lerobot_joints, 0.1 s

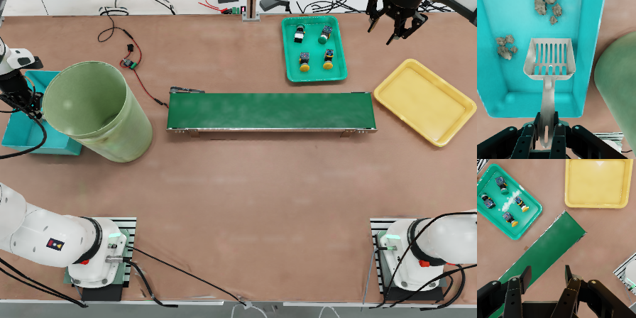R joints 12 -6 9 -103 1 97 67, 493 -327 433, 0 0 -100, -71 -70 0, 55. L joints -18 11 43 -124 3 111 26, 399 741 182, -38 2 -92, -4 -100 0, 22. Camera -47 29 1034, 32 2 -95, 0 -100 -2
{"right_j1.pos": 11.5, "right_j2.pos": -6.2, "right_j3.pos": 9.5, "right_j4.pos": -103.1, "right_j5.pos": 1.1, "right_j6.pos": 97.4, "right_j7.pos": 66.5, "right_grip.pos": 62, "left_j1.pos": -18.0, "left_j2.pos": 10.5, "left_j3.pos": 42.6, "left_j4.pos": -124.2, "left_j5.pos": 2.8, "left_j6.pos": 111.3, "left_j7.pos": 26.4, "left_grip.pos": 25}

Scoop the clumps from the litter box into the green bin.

{"right_j1.pos": 11.5, "right_j2.pos": -6.2, "right_j3.pos": 9.5, "right_j4.pos": -103.1, "right_j5.pos": 1.1, "right_j6.pos": 97.4, "right_j7.pos": 66.5, "right_grip.pos": 62, "left_j1.pos": -17.2, "left_j2.pos": 13.5, "left_j3.pos": 42.1, "left_j4.pos": -123.3, "left_j5.pos": 1.6, "left_j6.pos": 112.4, "left_j7.pos": 27.4, "left_grip.pos": 0}
